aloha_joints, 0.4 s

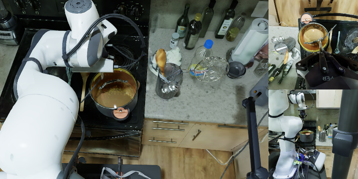R joints -3 -12 -2 -127 -3 119 -2, 503 -50 327, 7 -3 -100, 4 100 -3, 2. Camera 16 -182 1098, 45 0 -89, 0 -100 0
[-0.051, -0.214, -0.032, -2.213, -0.046, 2.076, -0.039, 0.02]

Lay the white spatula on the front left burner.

[0.057, -0.103, 0.101, -2.169, 0.008, 2.040, 0.115, 0.00]
